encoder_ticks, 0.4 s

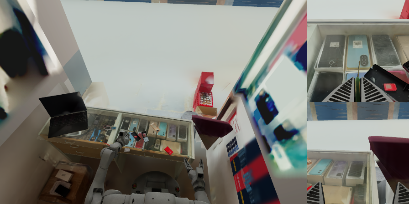R joints -143 5 8 -166 5 -25 6, 359 -262 163, 93 -1 -36, -2 -100 -1, 119. L joints 74 33 -9 -123 -51 68 15, 592 306 49, 75 -9 -66, -11 -99 1, 8. Camera -76 35 1283, 67 3 -74, 7 -100 2
425,2100,2139,155,2101,1764,2115,119,2894,2428,1944,648,1472,2822,2220,8

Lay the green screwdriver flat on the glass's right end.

425,2100,2139,155,2101,1764,2115,119,2885,2435,1943,643,1453,2831,2239,0
